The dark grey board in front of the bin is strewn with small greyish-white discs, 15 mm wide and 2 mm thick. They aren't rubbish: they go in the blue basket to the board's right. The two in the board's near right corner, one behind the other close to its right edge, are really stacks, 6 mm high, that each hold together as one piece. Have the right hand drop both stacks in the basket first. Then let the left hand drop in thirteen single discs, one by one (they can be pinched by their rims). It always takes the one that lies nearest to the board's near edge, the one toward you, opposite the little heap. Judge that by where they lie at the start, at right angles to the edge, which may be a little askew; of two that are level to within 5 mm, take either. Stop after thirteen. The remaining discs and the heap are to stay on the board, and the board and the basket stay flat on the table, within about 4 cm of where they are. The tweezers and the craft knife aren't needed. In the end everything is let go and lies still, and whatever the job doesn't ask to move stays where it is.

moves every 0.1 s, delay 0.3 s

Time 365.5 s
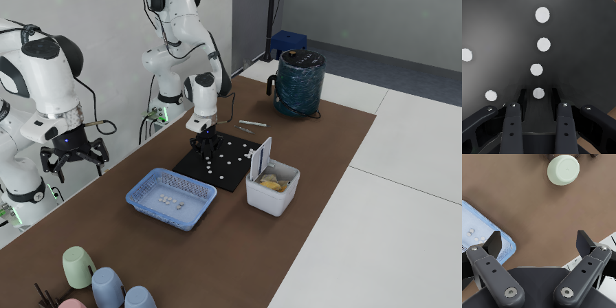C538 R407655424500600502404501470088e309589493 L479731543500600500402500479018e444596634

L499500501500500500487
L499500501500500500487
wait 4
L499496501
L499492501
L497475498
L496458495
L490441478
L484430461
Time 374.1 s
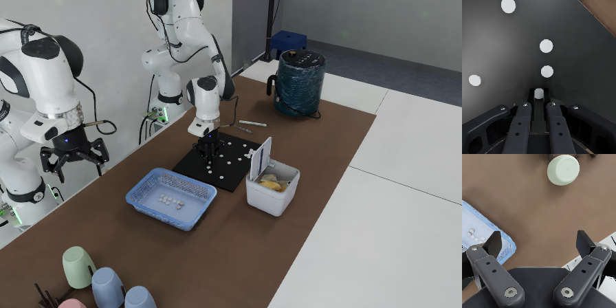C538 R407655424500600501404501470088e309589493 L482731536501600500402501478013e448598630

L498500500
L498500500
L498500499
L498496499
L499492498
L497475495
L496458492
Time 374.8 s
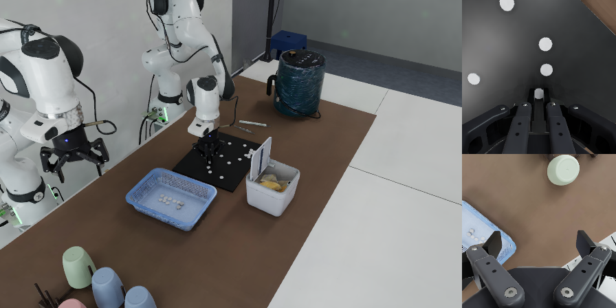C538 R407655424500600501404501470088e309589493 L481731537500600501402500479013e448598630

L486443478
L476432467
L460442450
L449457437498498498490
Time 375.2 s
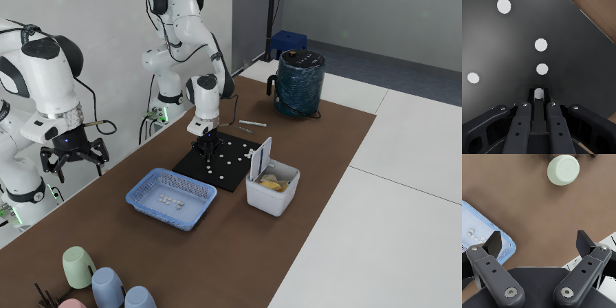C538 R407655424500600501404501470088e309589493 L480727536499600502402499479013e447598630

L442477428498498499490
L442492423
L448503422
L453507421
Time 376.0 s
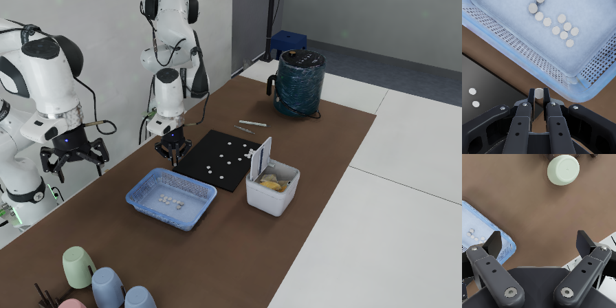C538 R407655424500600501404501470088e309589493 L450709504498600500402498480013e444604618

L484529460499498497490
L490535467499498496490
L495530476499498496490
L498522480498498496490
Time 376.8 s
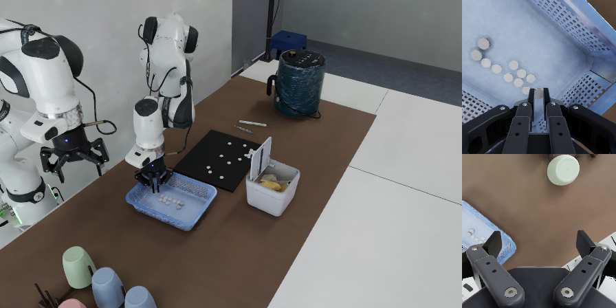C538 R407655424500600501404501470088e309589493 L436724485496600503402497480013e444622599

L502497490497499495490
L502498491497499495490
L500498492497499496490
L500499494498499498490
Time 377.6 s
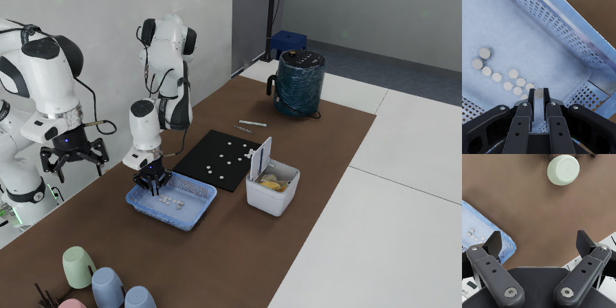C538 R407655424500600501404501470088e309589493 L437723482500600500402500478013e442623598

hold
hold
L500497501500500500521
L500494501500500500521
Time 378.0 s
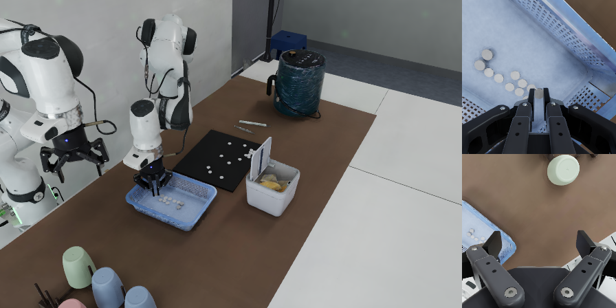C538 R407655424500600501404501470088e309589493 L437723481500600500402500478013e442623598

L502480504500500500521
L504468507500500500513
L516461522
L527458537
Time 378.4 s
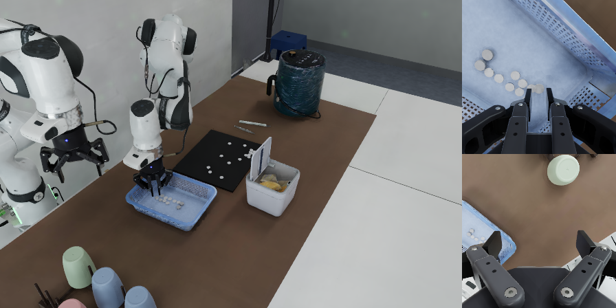C538 R407655424500600501404501470088e309589493 L437722481500600500402500478026e442623598

L542468558
L551480576503502502500
L554490587503502503500
L554496590502501503500
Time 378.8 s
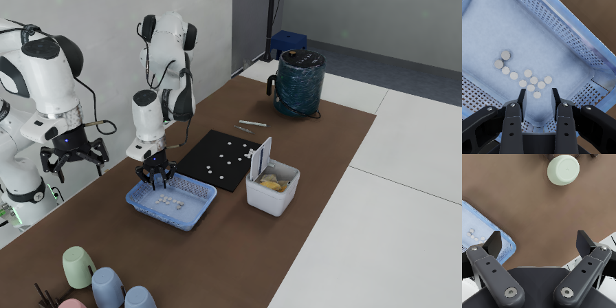C538 R407655424500600501404501470088e309589493 L445712483503600498403502477034e444617603

L548498587
L543498583
L535502573
L530506565
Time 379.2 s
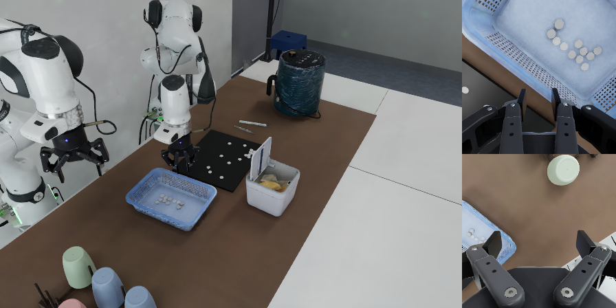C538 R407655424500600501404501470088e309589493 L465710503502600500403502477034e447607616

L522521553
L516533545
L508544534
L503549526
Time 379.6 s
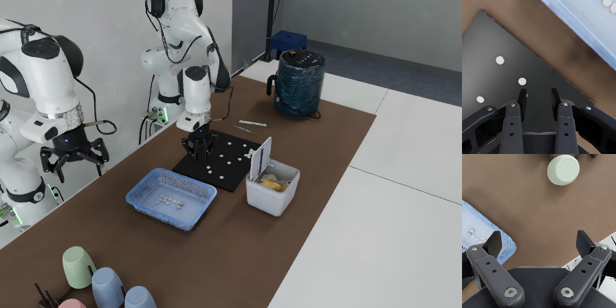C538 R407655424500600501404501470088e309589493 L478712520502600501403502477034e447600625

L499541518
L498533511
L499521508
L500512506
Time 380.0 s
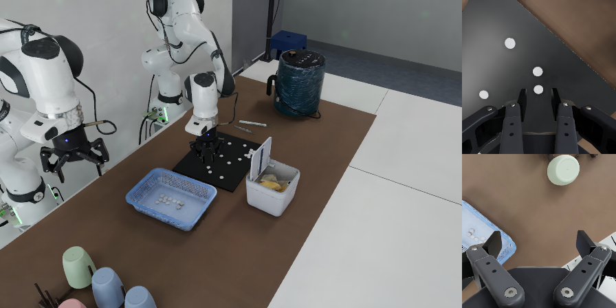C538 R407655424500600501404501470088e309589493 L481723527501600501403502477034e448600627

L501506506
L501504506
L501503507
L501504507
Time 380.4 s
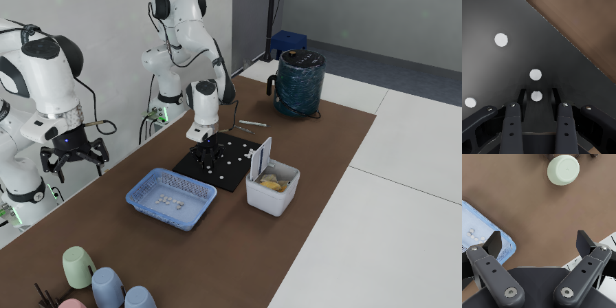C538 R407655424500600501404501470088e309589493 L480730527500600500403500476034e450602625

L501504507
L501504507
L501504507
L501504507
L501503506
L500502505
L500500503
L500500503
L500500503
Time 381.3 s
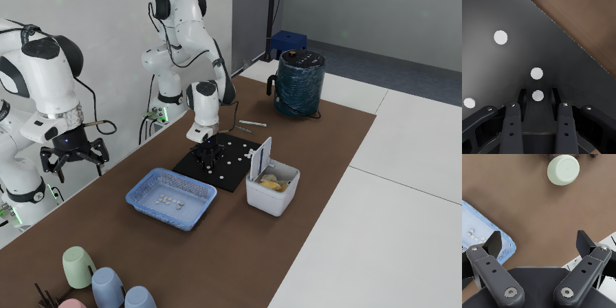C538 R407655424500600501404501470088e309589493 L481731528500600500403500478034e451602625

L500500503
L500500503
L500500503
L500500503
L500500503
L500500503
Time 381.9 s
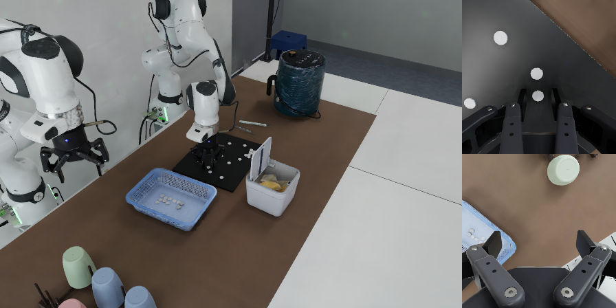C538 R407655424500600501404501470088e309589493 L481731528500600500402500478034e450602625

L499500502
hold
hold
hold
L499500501500501500466
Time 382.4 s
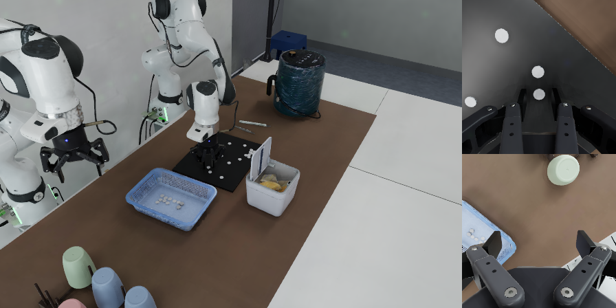C538 R407655424500600501404501470088e309589493 L481731529500600500403500478034e450601625

L499500501500501500466
L499500501500500500466
L500501500500500500481
L500501499500500500487
L500501499500500500487
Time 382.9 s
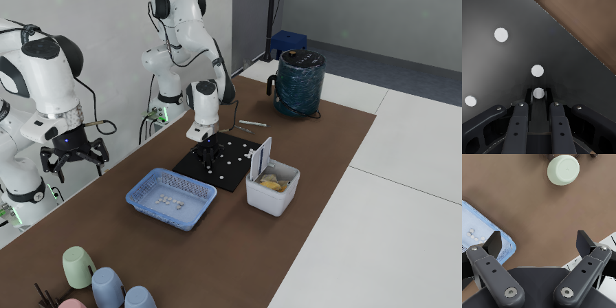C538 R407655424500600501404501470088e309589493 L481731529500600500402500478013e450601626

L500501499500500500487
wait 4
L500497499
L500493499
L498476496
L497459493
L487442477
L478428460
L464437439
L453452424
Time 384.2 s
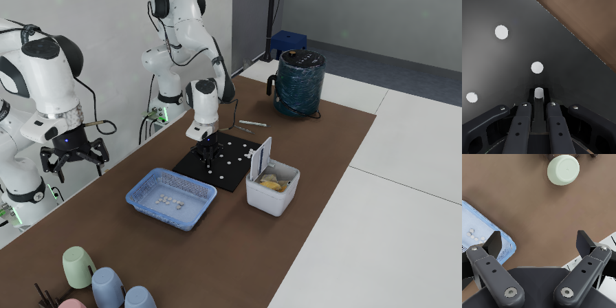C538 R407655424500600501404501470088e309589493 L480726529501600501402501479013e449600626

L449473416499498502490
L450489412500498502490
L457501414501498502490
L463505418501498503490
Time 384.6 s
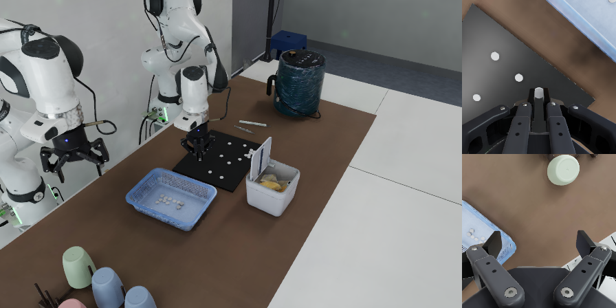C538 R407655424500600501404501470088e309589493 L469710514502600500402502480013e446602623

L471511427500497502490
L476515436500497502490
L482523449
L486529459
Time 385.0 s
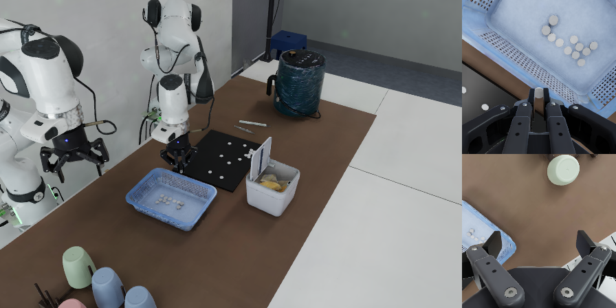C538 R407655424500600501404501470088e309589493 L457711496501600500402501481013e446610612

L491526469
L494520476
L497508481
L498498484
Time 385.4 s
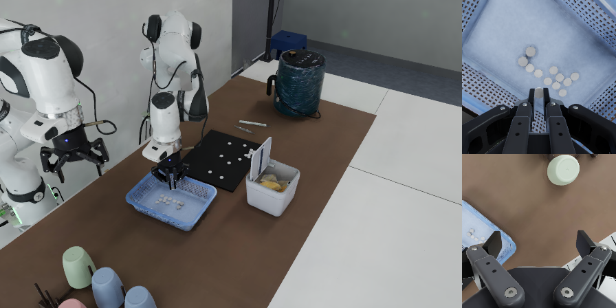C538 R407655424500600501404501470088e309589493 L452720484499600501402500480013e447621601

L499492486498498499490
L498490487498498498490
L498492490
L498496494
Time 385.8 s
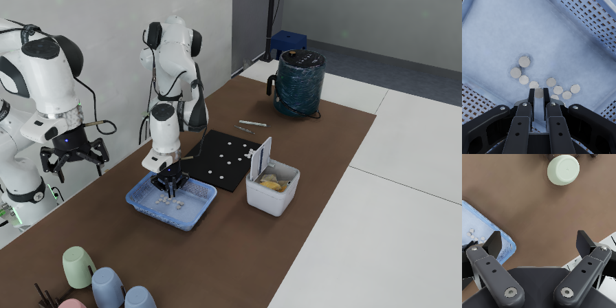C538 R407655424500600501404501470088e309589493 L451725482499600501402499479013e447626597

L499500498
L501503500
L502503501
L501502501
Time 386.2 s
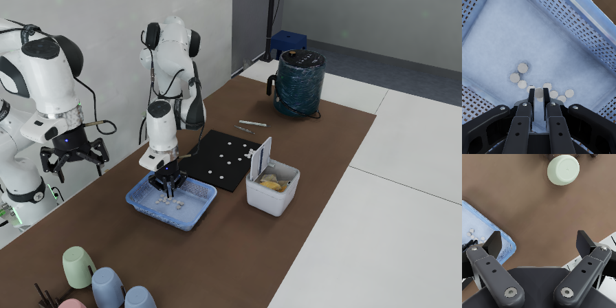C538 R407655424500600501404501470088e309589493 L450722479501600500402501478013e446626597

hold
hold
L500498501
L500498501
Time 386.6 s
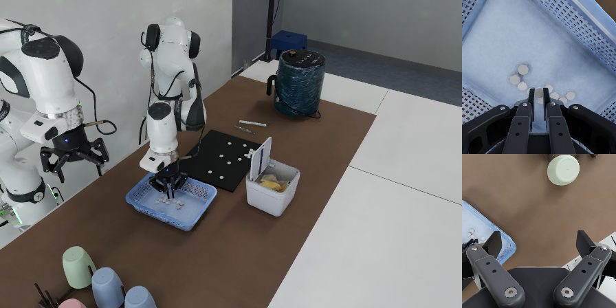C538 R407655424500600501404501470088e309589493 L450724479501600500403501478013e446627596

L500498501
L499498501
L499495501500501501521
L499492501500501501521
L501479504500501501521
L503467508500501501513
L512461524
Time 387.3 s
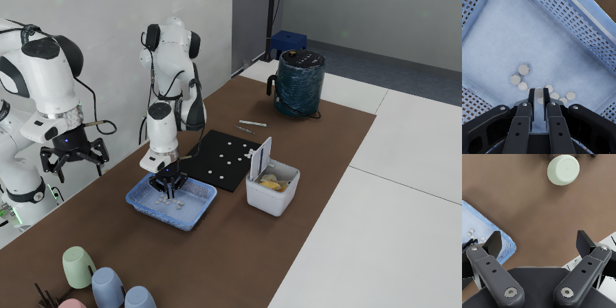C538 R407655424500600501404501470088e309589493 L451723479501600500403501478016e446627596

L519459540
L530470563
L535483583
L538493596
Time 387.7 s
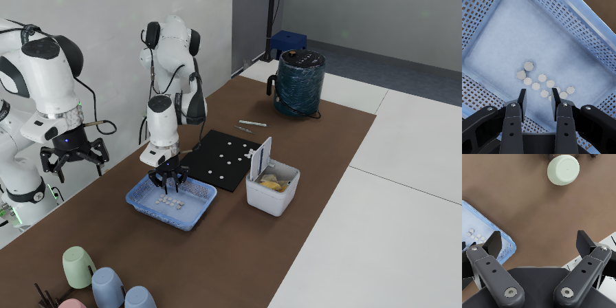C538 R407655424500600501404501470088e309589493 L453716480502600500403501477033e446624599

L539499602
L538501604
L537501604
L536501602
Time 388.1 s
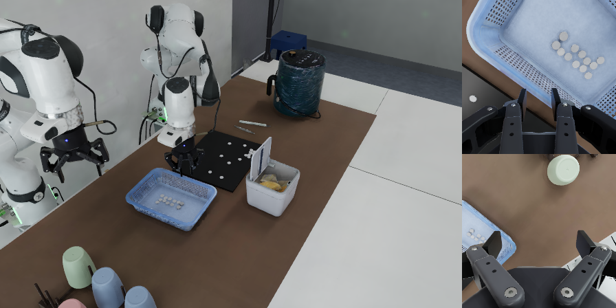C538 R407655424500600501404501470088e309589493 L466709496501600501402501478033e449611611

L537500600
L537500597
L537499594497499500500
L533499587497498500500
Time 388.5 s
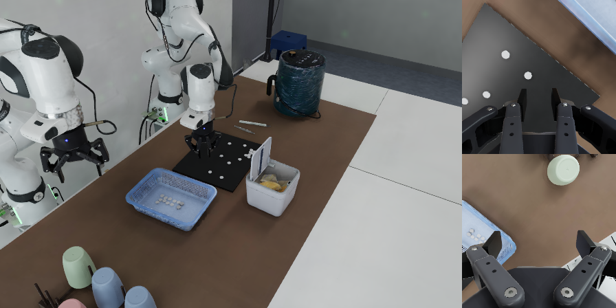C538 R407655424500600501404501470088e309589493 L480710523500600503402501479033e446599628

L530499580496498500500
L524505568496499500500
L520512559496499500500
L513528546496499500500
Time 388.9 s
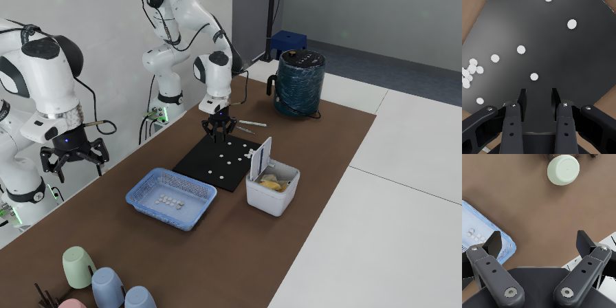C538 R407655424500600501404501470088e309589493 L494710551500600504402501479033e440592641

L509541536496499501500
L504548526496499501500
L502550518496499501500
L501541510497499501500
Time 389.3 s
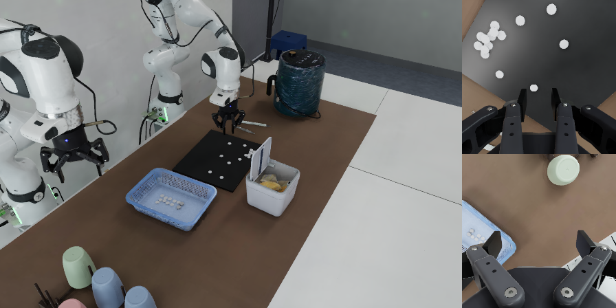C538 R407655424500600501404501470088e309589493 L501714564501600503402502479033e438591646

L501532506
L502520504
L503511504
L504506505
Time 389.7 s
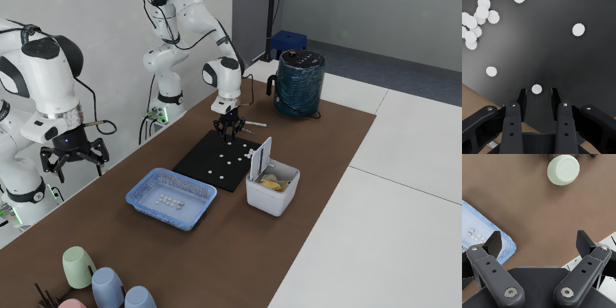C538 R407655424500600501404501470088e309589493 L501726569500600502402500479033e441592644

L504504505
L504504505
L504505505
L504505506
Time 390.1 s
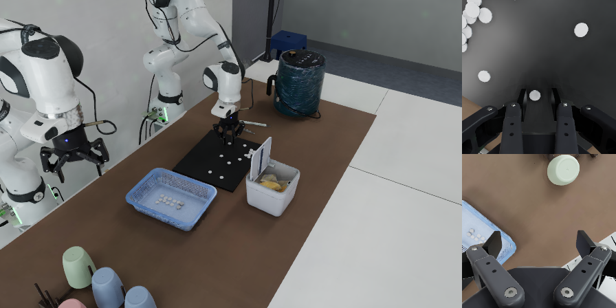C538 R407655424500600501404501470088e309589493 L501730568499600502402500479033e444593643

L503505506
L502504505
L502504505
L501503504
L500502503
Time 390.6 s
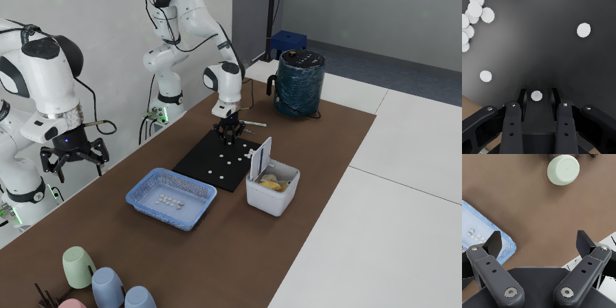C538 R407655424500600501404501470088e309589493 L501730568500600501402500479033e444593643

hold
hold
hold
L499500501500500500466
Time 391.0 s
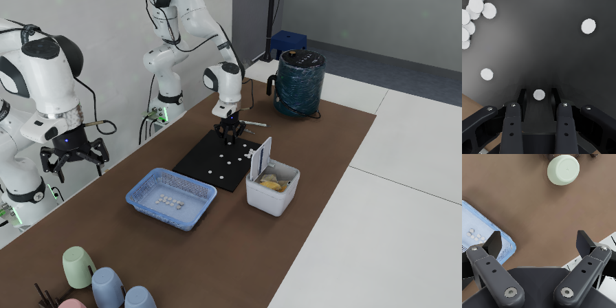C538 R407655424500600501404501470088e309589493 L502731569500600501402500479033e444593643

L499500501500500500466
L499500501500499500467
L499500501500499500481
L499500501500499500487
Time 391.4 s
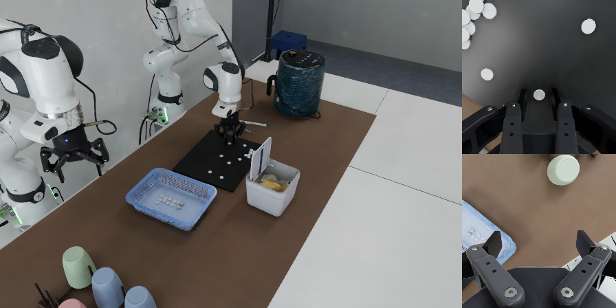C538 R407655424500600501404501470088e309589493 L502731569500600500402500479018e444593643

L499500501500499500487
L499500501500499500487
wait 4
L499497501
L499493501
L497475498
L495458495
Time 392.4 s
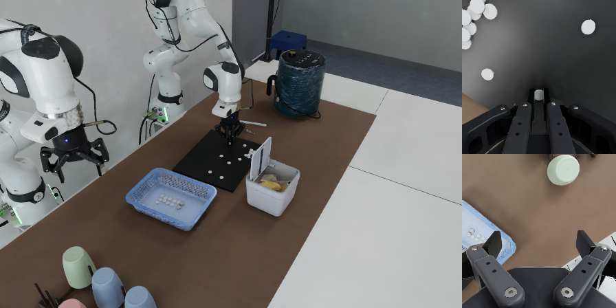C538 R407655424500600502404501470088e309589493 L502731569501600500402501478013e443592643

L485441479
L475429463
L461438440
L451453425
L446473417
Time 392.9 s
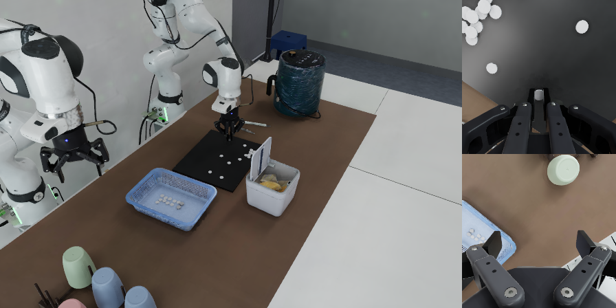C538 R407655424500600502404501470088e309589493 L501724569500600501403501477013e440591645

L446487413
L449496412501501503490
L453501410502501502490
L455502408502501502490
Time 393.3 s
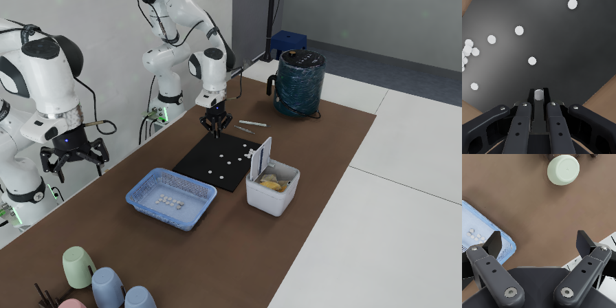C538 R407655424500600502404501470088e309589493 L486710551502600499403502477013e435591645

L455501407502501501490
L455500407
L455499408
L457498412
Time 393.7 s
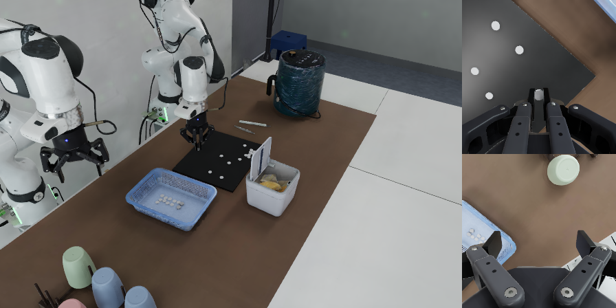C538 R407655424500600502404501470088e309589493 L468710525501600498403500477013e440596633

L459498415
L465501423
L470504430
L479516442
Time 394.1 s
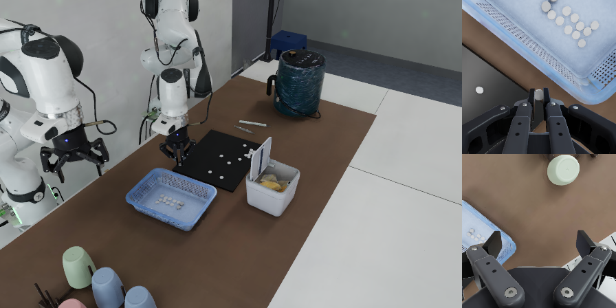C538 R407655424500600502404501470088e309589493 L452710502500600498402500478013e444604618

L485525451
L492532462
L496534471
L500525479
